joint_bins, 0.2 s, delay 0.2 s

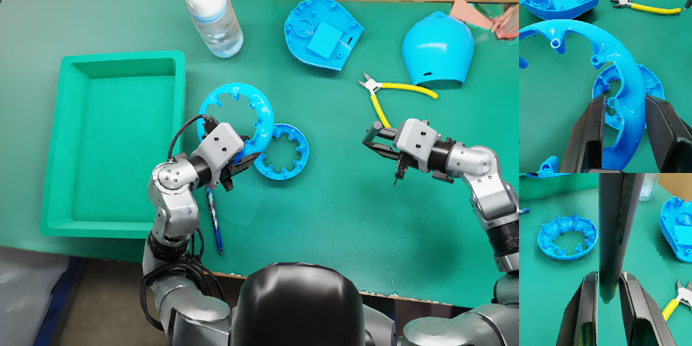R joints -36 -55 25 2 41 9 52, 304 -84 115, 31 87 -39, 94 -34 -1, 14. L joints -31 39 4 -40 7 82 -72, 277 122 128, 47 -60 -64, -77 -63 3, 28. Camera 151 1 851, 11 14 -98, 6 -99 -13

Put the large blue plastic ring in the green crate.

128 128 128 128 128 128 128 0 129 133 132 133 128 126 127 0
